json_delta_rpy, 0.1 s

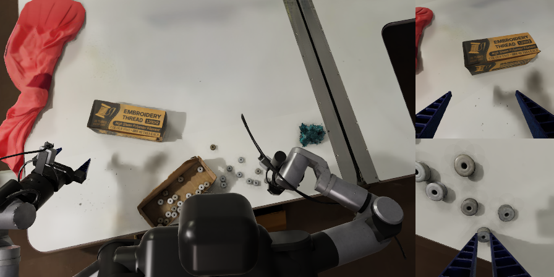R 236 -292 17, 0 0 -100, 64 -77 0, 20. L 339 417 222, 74 -31 -60, -39 -92 -1, 103. Camera 71 -1 1221, 29 -2 -96, -5 -100 1

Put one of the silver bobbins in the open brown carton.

{"right": {"position": {"x": 0.2, "y": 2.7, "z": 10.3}, "rotation": {"roll": -0.2, "pitch": 0.1, "yaw": 0.0}, "grip": 0.07}}
